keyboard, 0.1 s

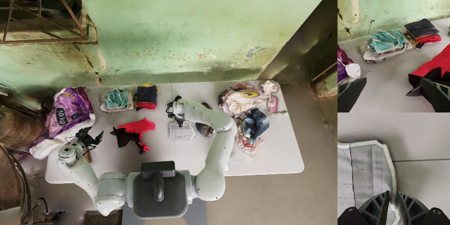R 77 1286 447, 0 100 -1, -1 1 100, 9. L -459 1130 331, 28 61 74, 94 1 -35, 80. Camera 1321, 0 93 37, 100 1 0

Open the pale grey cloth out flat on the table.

R> a7 r10 s2 i1 x9
